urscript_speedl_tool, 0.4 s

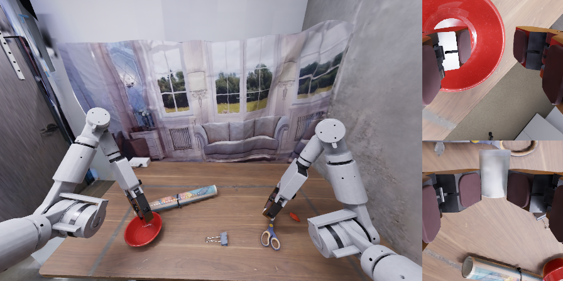R 264 615 444, -33 94 -4, -49 -21 -84, 23. L -288 600 408, 39 86 -32, 66 -50 -56, 61. Base. Camera 717, 0 46 89, 100 0 0

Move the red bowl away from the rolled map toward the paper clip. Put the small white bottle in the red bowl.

speedl(in_tool([0.000, 0.000, 0.000, 0.00, 0.00, 0.00]), a=5) # right
rq_move(199) # right
speedl(in_tool([-0.020, -0.044, -0.028, 0.00, 0.10, -0.18]), a=5) # left
rq_move(3) # left
set_base([0.000, 0.000, 0.000])
